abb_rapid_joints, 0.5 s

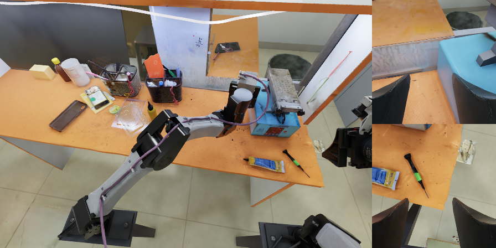R joints -35 58 50 -50 -28 -36, 223 -394 147, 65 11 -75, 15 -99 -2, 60. L joints -50 153 117 34 -31 -4, 518 -177 94, 95 -32 -3, -32 -95 4, 56. Camera -21 8 624, 56 8 -83, 8 -100 -4
T_ROB_R: MoveAbsJ [-35.5,58.1,49.8,-50.1,-27.7,-35.8], vmax, fine, tool0;
T_ROB_R: g_MoveTo 59.6;
T_ROB_L: MoveAbsJ [-50.4,153.2,116.8,34.2,-31.3,-3.6], vmax, fine, tool0;
T_ROB_L: g_MoveTo 56.2;

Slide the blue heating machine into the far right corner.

T_ROB_R: g_MoveTo 59.9;
T_ROB_L: MoveAbsJ [-50.8,153.4,117.4,33.6,-31.2,-3.4], vmax, fine, tool0;
T_ROB_L: g_MoveTo 59.9;
